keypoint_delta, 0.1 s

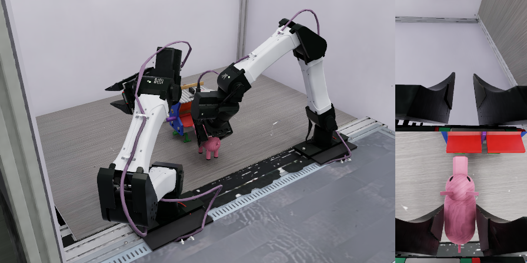R 33 681 1114, -37 74 56, 86 5 51, 52. L -212 451 959, -68 26 68, 26 96 -11, 35. Camera 745, 0 50 86, 100 0 0

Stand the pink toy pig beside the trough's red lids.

R497514503541502525471496483 L500500500501504499499495500
